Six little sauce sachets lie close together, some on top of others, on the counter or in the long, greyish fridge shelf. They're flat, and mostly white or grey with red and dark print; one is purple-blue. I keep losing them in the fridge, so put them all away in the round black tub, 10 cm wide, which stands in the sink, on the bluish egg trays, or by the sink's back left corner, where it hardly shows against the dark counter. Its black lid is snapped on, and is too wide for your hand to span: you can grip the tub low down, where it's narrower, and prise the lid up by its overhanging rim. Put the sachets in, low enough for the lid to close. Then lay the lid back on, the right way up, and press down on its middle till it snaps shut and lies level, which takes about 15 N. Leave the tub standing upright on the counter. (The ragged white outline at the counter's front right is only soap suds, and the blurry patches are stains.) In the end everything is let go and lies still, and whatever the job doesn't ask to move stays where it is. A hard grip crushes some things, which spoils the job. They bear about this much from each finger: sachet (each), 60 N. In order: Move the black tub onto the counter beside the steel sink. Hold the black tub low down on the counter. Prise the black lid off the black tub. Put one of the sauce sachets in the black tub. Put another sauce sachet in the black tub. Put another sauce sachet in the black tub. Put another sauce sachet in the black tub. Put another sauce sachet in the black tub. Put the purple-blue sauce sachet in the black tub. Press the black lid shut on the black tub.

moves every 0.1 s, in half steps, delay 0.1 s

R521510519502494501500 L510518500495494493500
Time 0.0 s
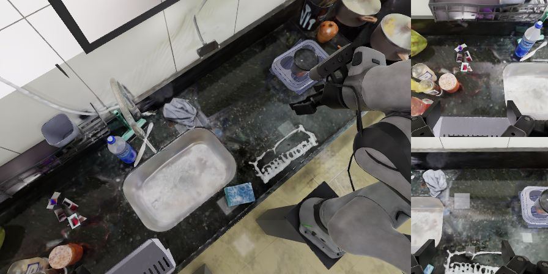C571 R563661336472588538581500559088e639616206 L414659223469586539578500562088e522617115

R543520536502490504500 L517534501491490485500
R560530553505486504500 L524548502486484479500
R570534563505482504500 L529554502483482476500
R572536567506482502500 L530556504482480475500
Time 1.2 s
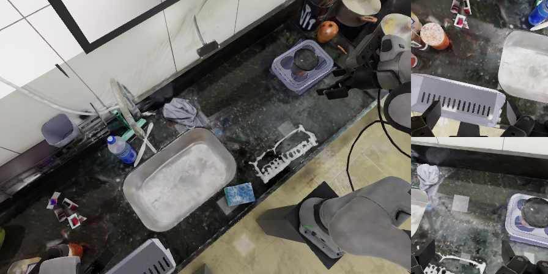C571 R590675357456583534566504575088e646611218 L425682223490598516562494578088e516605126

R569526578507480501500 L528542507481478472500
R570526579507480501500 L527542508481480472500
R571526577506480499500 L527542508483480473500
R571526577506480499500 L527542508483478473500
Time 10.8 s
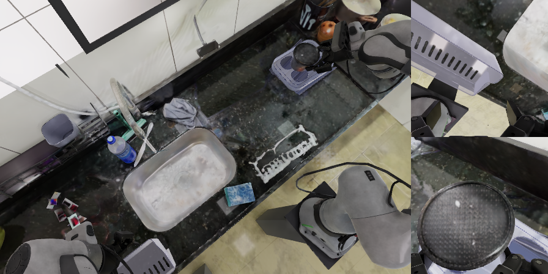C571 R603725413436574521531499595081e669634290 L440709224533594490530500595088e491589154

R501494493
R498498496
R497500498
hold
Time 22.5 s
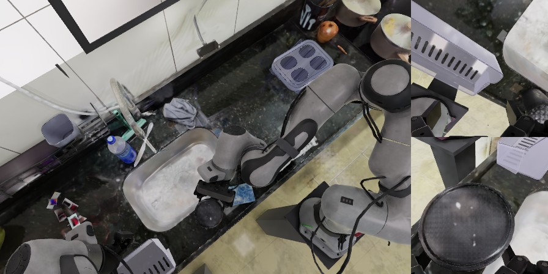C571 R499749263479575437405500532088e609639332 L440709224533594490530500595088e491589154

R506500515
R511500532
R513488548
R514476560
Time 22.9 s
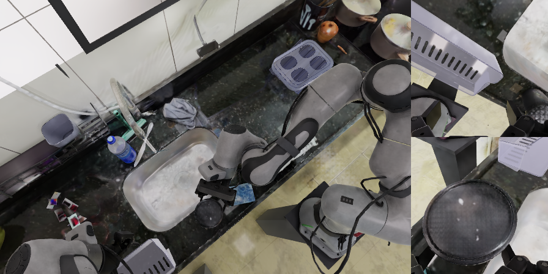C571 R501750264480575437405502532088e611639331 L440709224533594490530500595088e491589154

R511458563
R511446560501498506500
R510442554496500502500
R510444549494502498500
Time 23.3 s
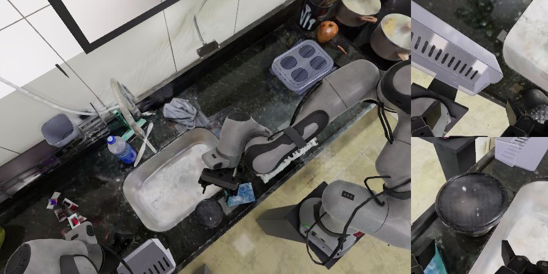C571 R504744273480575437406503534088e619637329 L440709224533594490530500595088e491589154

R506458538486508489493
R502468530479512481493
R498478524474518474491
R494480523472522470500
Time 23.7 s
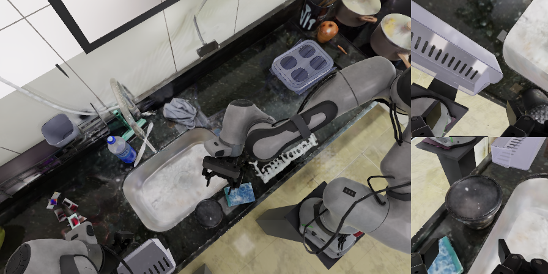C571 R507738279482572433408512538081e625636327 L440709224533594490530500595088e491589154

R493482522472524468492
R493482522471524466495
R490484523469524465491
R490488523468524467495
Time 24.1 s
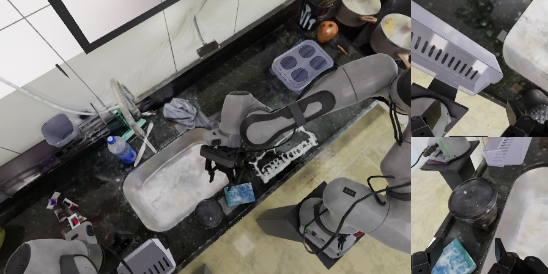C571 R508734282485566426418533546072e625636328 L440709224533594490530500595088e491589154

R487492520469524468492 L518504525499494489500
R486494517469522468500 L538508548496488476500
R486498512476516476500 L540510552496488473500
R485502509477516474494 L548510569493484467500
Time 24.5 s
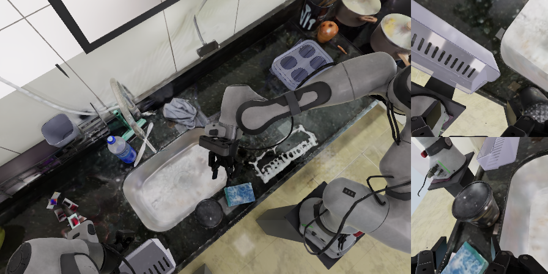C571 R509732285486557419431552550063e625638328 L442710226536593491529499596088e490589155

R485504503476518473494 L553510581491482463500
R485506503479516478495 L544506573492484465500
R485508503480516477494 L547508579491482463500
R484510500477518474494 L552508585490480458500
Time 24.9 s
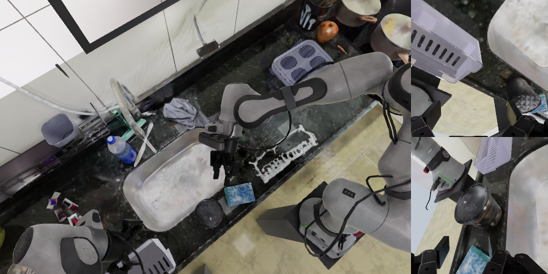C571 R509731285485551415442565549056e624640329 L449712234549587492523497597088e482588163

R486510502480514477495 L544504573492484465500
R484510500479516475493 L546506580491484463500
R484510500476518473493 L551506587491482460500
R484510500479514478493 L544504576492484465500
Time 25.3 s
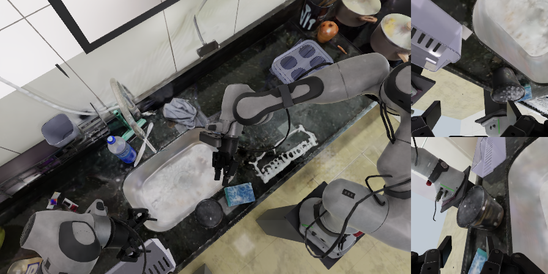C571 R508731285483544412455576547047e623641330 L456713242562578494515496599088e474589171

R486512502479516475494 L547514576490482461500
R484512500474520472494 L553520578490480458500
R486512499472522468489 L560536576490482461500
R486514499471522466494 L562550573491486467500
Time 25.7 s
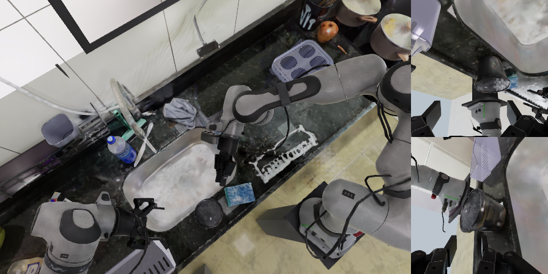C571 R508732284480537409470586542037e623643331 L462716251574567497506497600088e467592180

R487514500477516474500 L549542557494492475500
R484514498480514477496 L544554548495494483500
R484514495480514477495 L537562540499494492500
R484516495480514477500 L537568537501496493500
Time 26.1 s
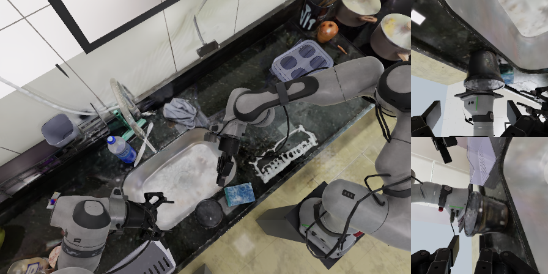C571 R508732284476530408486593534028e623645332 L470723256581559497503501600088e461595189

R484516498485512483500 L529552531502496494500
R484518495488510486500 L527548527504496495500
R482518491490510487500 L523544523504496495500
R480520489491510485500 L523540523504496495500
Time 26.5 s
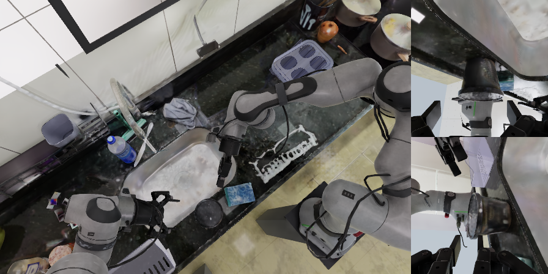C571 R507732282474525407495596527026e623647332 L473731257581559497502502600088e458598194

R482522488493510487500 L522538520504498495500
R482522488493508489500 L522534520504498495500
R484522488495508491500 L521530519505498497500
R483520489496508492500 L518526519505496497500
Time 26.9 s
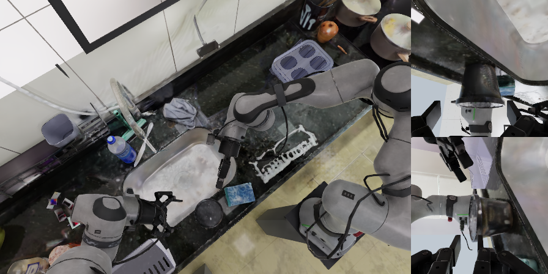C571 R507733281472522407501597523026e623648333 L475736257581558497503502600088e457600197

R485520490496508492500 L518524519505496497500
R485520490496508492500 L519524518504496495500
R486520492496506492500 L518522517504496495500
R487520494498506493500 L516518515504496495500
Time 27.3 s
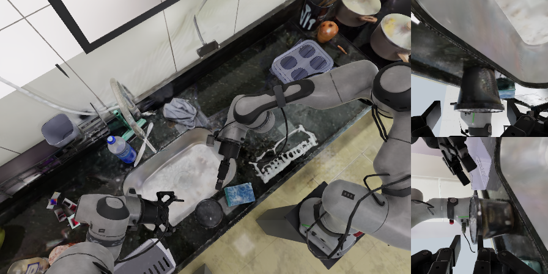C571 R506733280471521407504598521026e623649333 L476739258581558497502502600088e456601199

R487520494498504496500 L513512516504496495500
R487518497 L512508517502496497500
R487518497 L511506519504496498500
R487518497 L511506519504496498500
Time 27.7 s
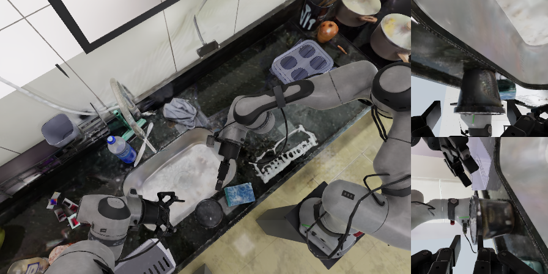C571 R506734279470520407505598520026e623649333 L477740258581558497502502600088e455602199

R488516498 L510506513
R493510499 L507506508
R495504503 L502504504
R498502506
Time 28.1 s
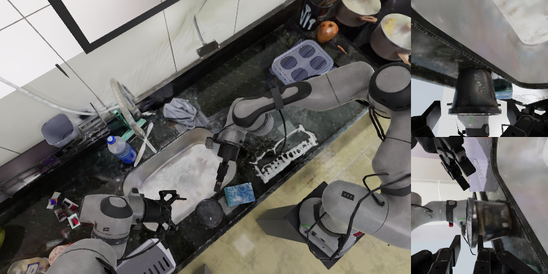C571 R505736278470521407506598520026e622650333 L478741259582558499501500600088e455602200

R498500506
L498498503
L498498503
L498498503
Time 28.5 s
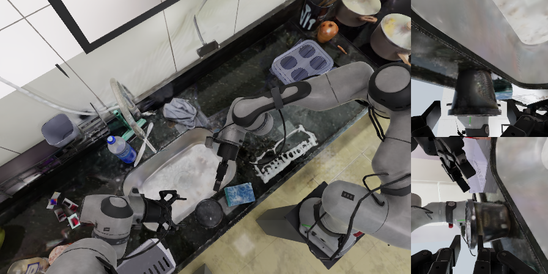C571 R504736279469521407507598520026e621650333 L478741259582558499501500600088e455603200

hold
hold
hold
hold
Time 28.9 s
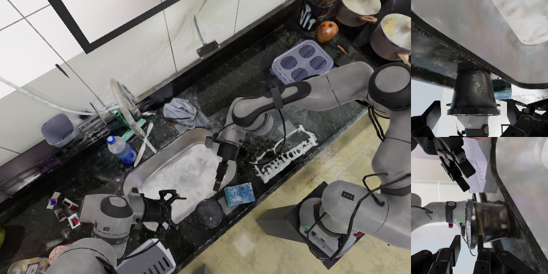C571 R504736279469521407507598520026e621650334 L478741260582558500501500600088e455603201

hold
L518514494
L534528489
L551538487
L560542486
L561540487
L558536488
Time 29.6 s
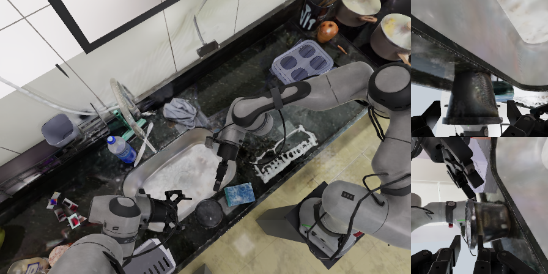C571 R504736279469521407506598520026e621650334 L484745260582557500500500600088e455604203

L540526488
R501502493497500500500 L534520489
R500506487494500501500 L530516488
R501508486494500501500 L526514490
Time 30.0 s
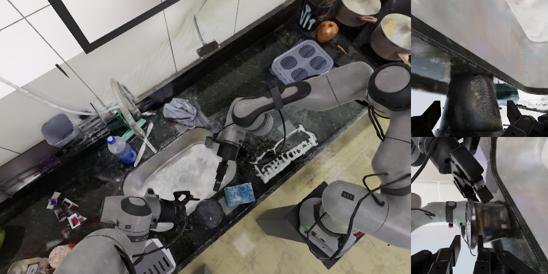C571 R504736279469521407506598519026e621651334 L491749260583556500500500600088e455606205

R501510480493500502500 L527512488
R499510482492500504500 L524512489
R499510482492500504500 L523510487
R498512483493500505500 L520510488
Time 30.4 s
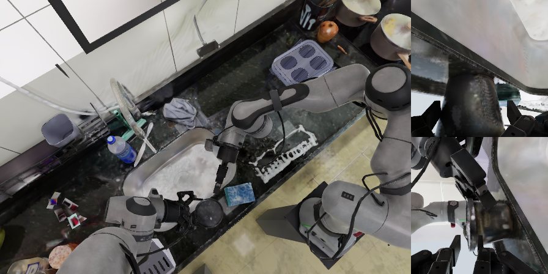C571 R504737276469517406507598516026e621653334 L494750260583556500500500600088e456606206

R498512483493500505500 L517508488
R498512483493500505500 L517508488
R497510488495500506500 L513506490
R498508493498500506500 L510506490
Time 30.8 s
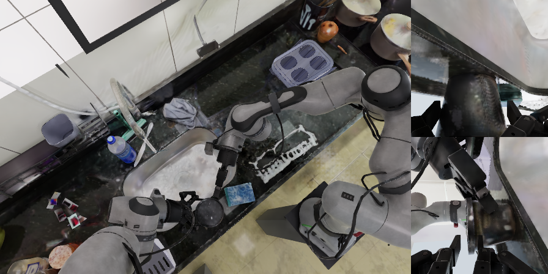C571 R504738274469513406507599512026e621657335 L496750260583556500500500600088e456606207

R498506499501500506500 L509506489
R499506502502500507500 L506506489
R502506501502500507500 L506506489
R502506501503500505500 L506504489
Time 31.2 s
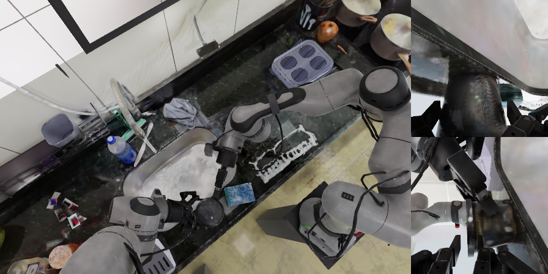C571 R504738273469512406506599511026e621658335 L497751259582557500500500600088e456606207

R502504501 L503502492
L499498494
L495496496
L494496498
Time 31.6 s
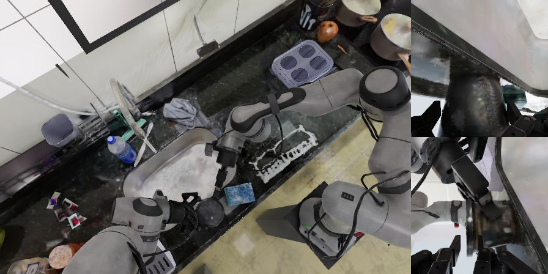C571 R504739273469512406504599511026e621658335 L498752259582557499501500600088e457606207

L496496499
L498494499
L500494500
L501494498
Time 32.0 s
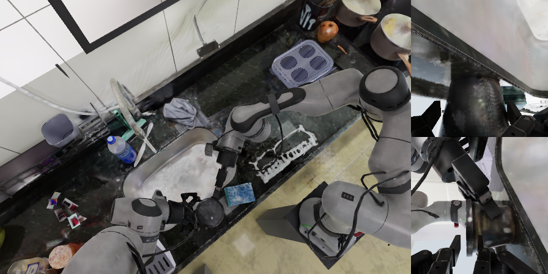C571 R504739273469512406504599511026e621658335 L497752258582558500500500600088e457606207

L501496498
hold
hold
hold
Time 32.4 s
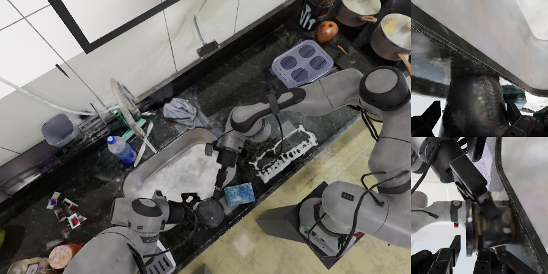C571 R504739273469512406504599512026e621658335 L497751258582558500501500600088e458606207

hold
L500498500500500497478
L500498500500500497478
L500498500500500497481
L500498500500500497483
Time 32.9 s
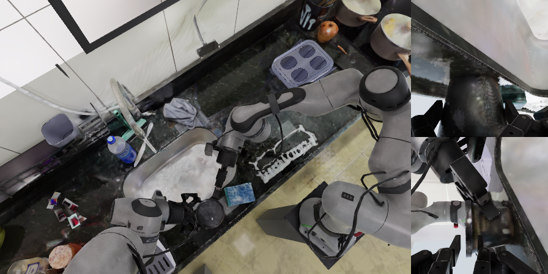C571 R504739273469512406504599512026e621658335 L497751258582558500501500600084e458606207

L502498501500500497482
L502498501500500497483
hold
hold
hold
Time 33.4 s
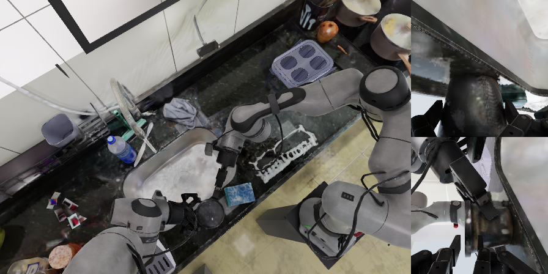C571 R504739274469513406504599512026e621658335 L497751258582557499501500600084e458606207

hold
R499500489
R497500485
R495500481
R495500481
R492500481
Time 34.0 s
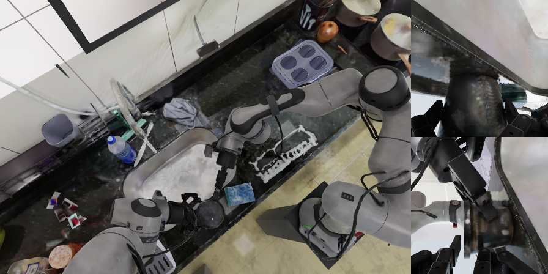C571 R503739272469513406504599512026e620658335 L497751258582557499501500600084e457606207

R492500481
R493498487
R495498491
R495496496
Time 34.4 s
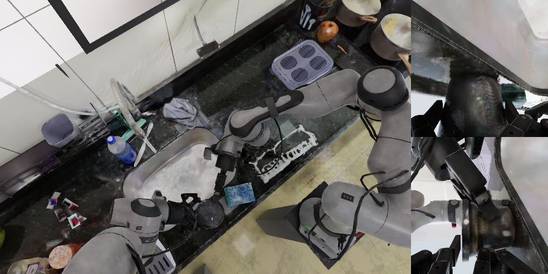C571 R503740269470514406504599513026e619658335 L497751258582557500500500600084e457606207

R497496498
R497496498
R497496498
R497496498
R497496498
R497496498
R497496498
R497496498
R497496498
R497496498
R497496498497502500474
R497496498497502500474
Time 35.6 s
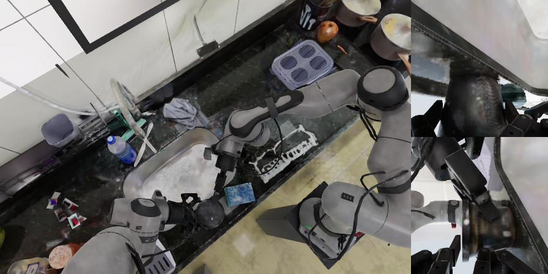C571 R503740269469514406504599513025e619658335 L497751258582557500500500600084e457606207

R497494495497500500477
R497496495497500500484
R497502495498498499489 L502500504
R495502493498498499490 L502500504
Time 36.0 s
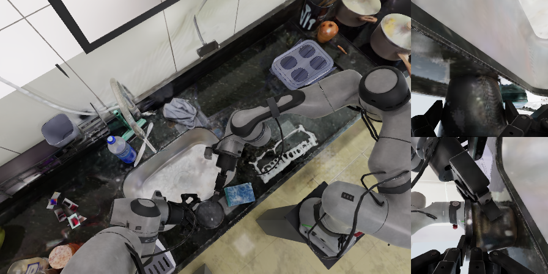C571 R503739270468513406504599512010e621658335 L497751258583556499501500600084e457606207

R495502493498498499490 L502500504
R495502493 L502500504
R495502493 L502500504
R495502493 L502500504
R495502493 L502500504
R497490495 L502504504
R497478495 L502508504
R500466497 L502512504
R501454498 L502516504
R506444502 L502516504
R512434504 L502518504
R515428517495498503490 L500522500
R519424528491496505490 L500526497
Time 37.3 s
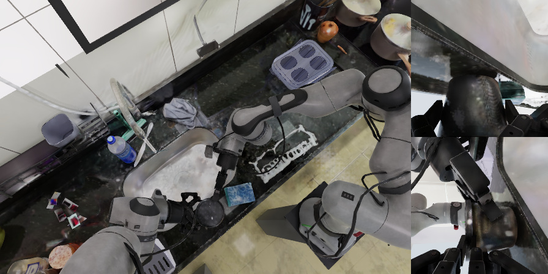C571 R503737271467514407505599513010e622657335 L497749259584555499502499600084e457606207

R525420546484496508490 L497526490497498508490
R531418563478494508490 L495528483497498508490
R551426574479494507490 L489530478495498509490
R569436580485496506490 L481532469494498511490
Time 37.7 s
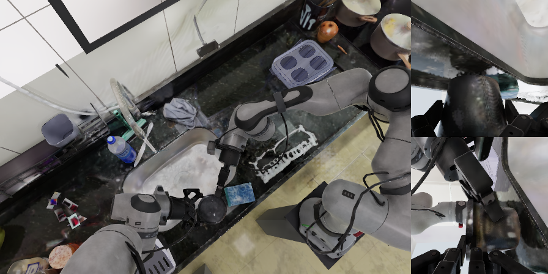C571 R506733274468510406504599509010e626656334 L500747263585553500502496600084e457606207

R581452585489498504490 L476534460491498511490
R599464591493498502490 L470538451491500511514
R604488588 L477528459493500509500
R602500571 L484518469495500509505
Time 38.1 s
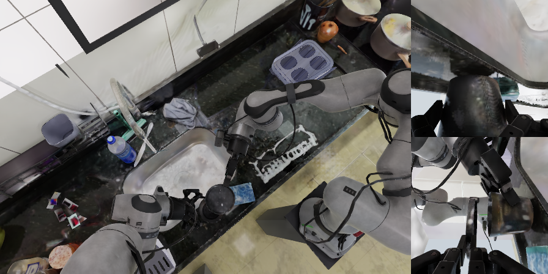C571 R514726283467502406500600502010e634657331 L499749262584554500501498600086e457606207

R601508560504494495491 L474512474497500508500
R602512555505492497491 L463510476497500508500
R600514554505492497491 L455506479497500508500
R576512543505492497491 L440490483498500506500
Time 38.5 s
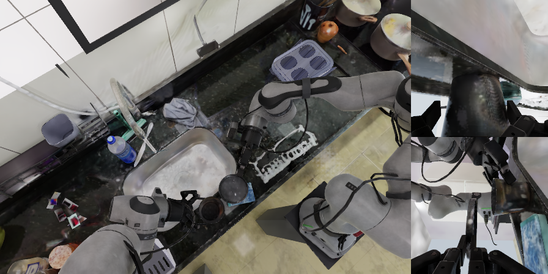C571 R526726291465501406500600501010e643656326 L496750260583555500501499600088e456607207

R555510531507492498491 L426472487
R536508519507492498491 L418452491
R528506512507492498491 L415436494
R527506511507492498491 L437444493
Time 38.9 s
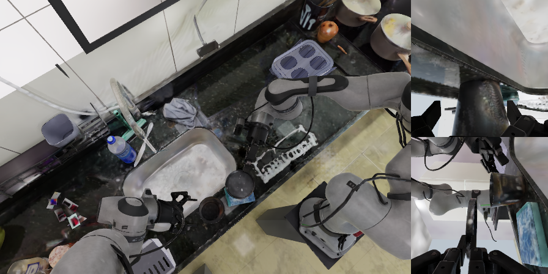C571 R531727295465500406501600500010e646655325 L486748259583556500501498600088e454606205

R527506511507492498491 L452432493
R524506512507492498491 L466422491
R517506508506494499491 L471416492
R509504505 L476432491
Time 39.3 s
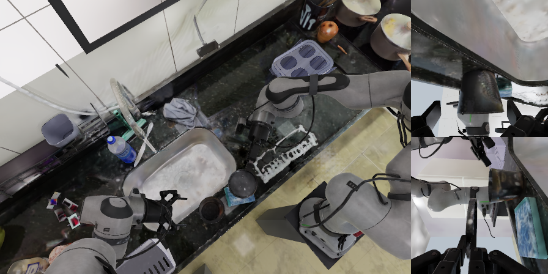C571 R534727296467503406501600502010e645653325 L479740260583556500501498600088e455602200

R503504500 L479438488
L483446486
L486450486
L486454486
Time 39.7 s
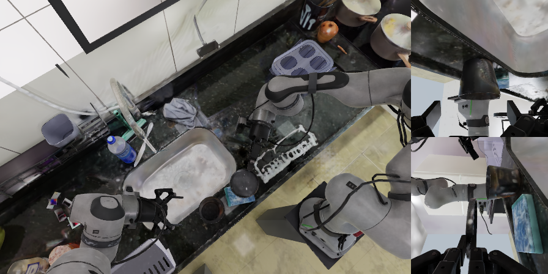C571 R535728296469505405502600504010e644651325 L476731260583556500501498600088e458599195

L487458487
R497498500 L489464488
R496496502 L489468488
R496496502 L490470490
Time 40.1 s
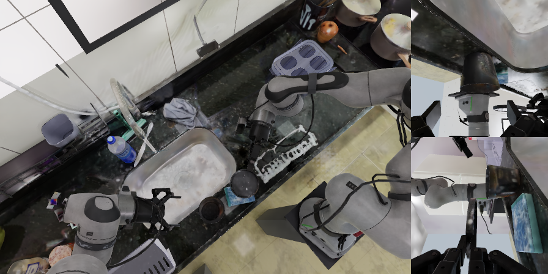C571 R535728296469504405502600504010e644651325 L475727260583556500501498600088e459597192

R496496502 L490470490
R496496502 L489472491
R497496500 L490476490
R497496500 L492482491
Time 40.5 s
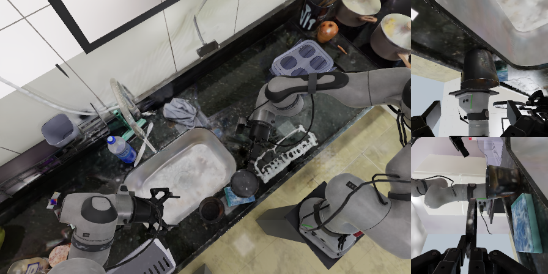C571 R535728296469504405502600504010e644651325 L474724260583556500501498600088e460596191

R497496500 L493486489
R497496500 L495488491
R497496500 L495488491
L495488491
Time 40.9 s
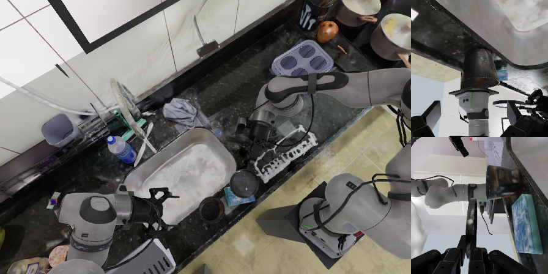C571 R535728296469504405501600504010e644652325 L474723260582557500501498600088e460596191

L496490492
L497492495
L500496497
hold
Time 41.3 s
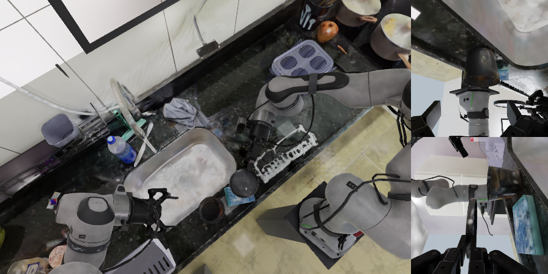C571 R535727296469503405501600503010e644652325 L473722259582557499501500600088e461596190

L502502497
L502504497
L502504497
L502504497
L502504497
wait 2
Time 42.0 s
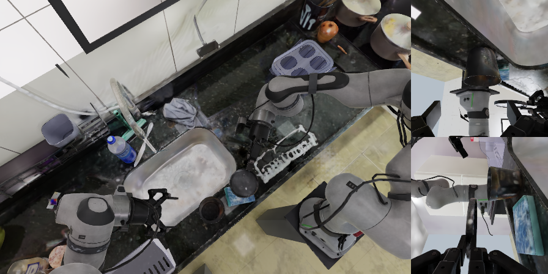C571 R535727296469503405500600503010e644652325 L473722258582557499501500600088e461595189

hold
hold
hold
L470508502505506509500
L440514501511512519500
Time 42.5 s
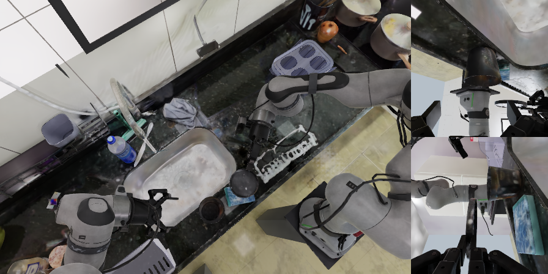C571 R535727296469503405501600503010e644652325 L473722258582557499501500600088e461595189

L427516505513516523500
L413514510517518527492
L406516512519520528492
L413516513517518527494
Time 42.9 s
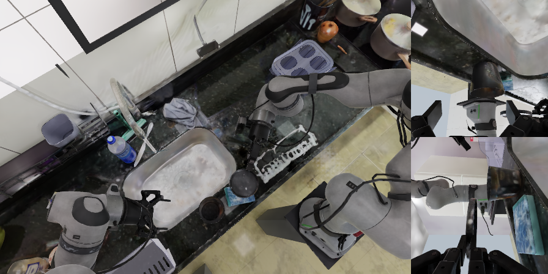C571 R535727296469503405501600503010e644652325 L463724257575566496508497600083e461595189

L409516512517520527500
L404518511519520528500
L413516510518520525500
L410518510518520525492
